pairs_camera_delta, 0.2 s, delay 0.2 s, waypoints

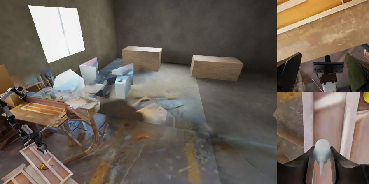R -1184 759 1713, 46 87 17, -53 42 -74, 28. L -1937 131 2304, 28 60 75, 82 27 -51, 87. Camera 1556, 0 -87 -50

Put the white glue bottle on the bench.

R: position x=-30 y=-64 z=+32 rotation rx=-1.3 ry=-3.6 rz=-3.8 grip=-16 | L: position x=+0 y=+0 z=+0
